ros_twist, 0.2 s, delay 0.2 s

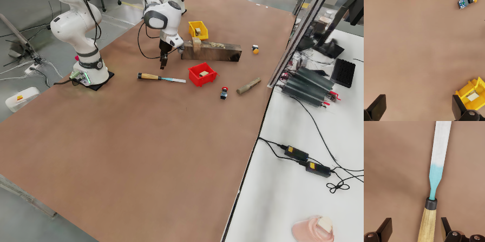R 330 -306 102, -17 -9 -98, 55 -84 -2, 68. L 572 504 452, -9 4 -99, -2 -100 -4, 87. Camera 848 -1162 870, -23 56 -80, 89 45 6

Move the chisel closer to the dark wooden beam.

right_twist: {linear: {x: -0.016, y: -0.026, z: -0.011}, angular: {x: -0.08, y: 0.10, z: -0.10}}
right_gripper: {position: 0.068}
left_twist: {linear: {x: 0.000, y: 0.000, z: 0.000}, angular: {x: 0.00, y: 0.00, z: 0.00}}
left_gripper: {position: 0.087}
